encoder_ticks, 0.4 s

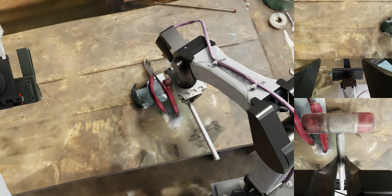R joints 23 101 71 -53 1 12, 279 -104 55, 11 2 -99, 20 -98 0, 14. L joints 11 85 111 -87 6 10, 273 274 307, 48 -1 -88, -1 -100 1, 87. Camera 3 10 856, 36 0 -93, -18 -98 -7
2314,3201,2855,1442,2063,2182,14,2176,3011,3305,1053,2115,2163,87

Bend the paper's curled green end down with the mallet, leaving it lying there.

2380,3227,2884,1440,2069,2247,0,2176,3011,3305,1053,2115,2163,87
